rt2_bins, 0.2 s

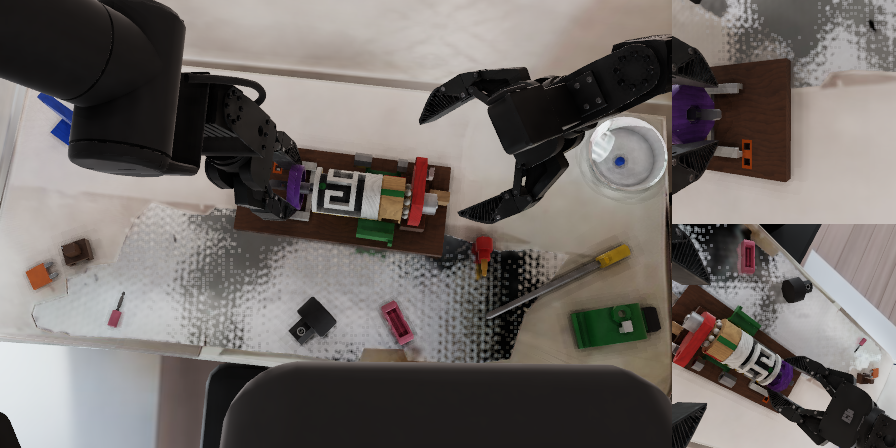R 356 -51 160, -19 58 -79, 88 46 14, 100. L 343 115 53, -1 -31 -95, 100 -4 0, 51. Camera 135 36 855, 21 2 -98, 9 -100 0

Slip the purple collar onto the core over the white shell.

0 128 128 128 128 128 128 18 128 124 129 128 128 128 237
